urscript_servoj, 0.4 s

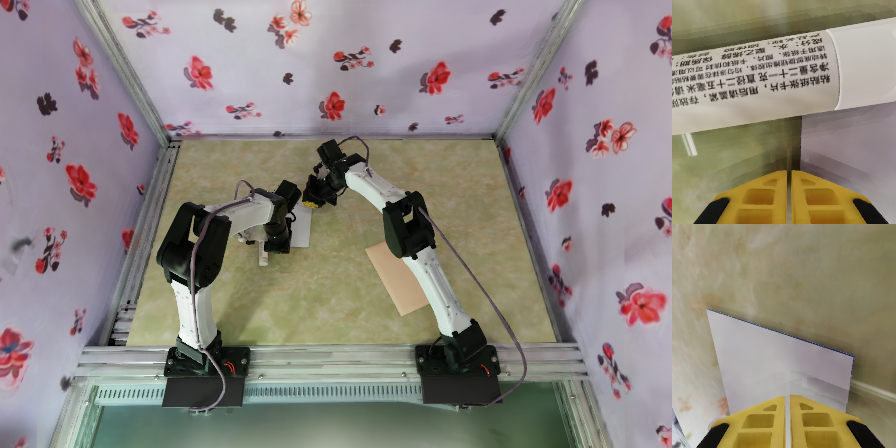R joints 31 153 134 -47 -33 41, 461 79 28, 1 64 -77, -5 -76 -64, 0. L joints -27 111 70 -45 -1 -114, 317 146 14, 6 0 -100, 100 -5 6, 0. Camera -175 -1 960, 51 -1 -86, -1 -100 0
servoj([0.5496, 2.6627, 2.3421, -0.8256, -0.5719, 0.7169]) # right
rq_move(255) # right
servoj([-0.4688, 1.9422, 1.2196, -0.7879, -0.0239, -1.9905]) # left
rq_move(255) # left

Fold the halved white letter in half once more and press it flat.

servoj([0.5496, 2.6653, 2.3421, -0.8256, -0.5719, 0.7169]) # right
servoj([-0.4757, 1.8879, 1.2327, -0.7999, -0.0542, -2.0063]) # left
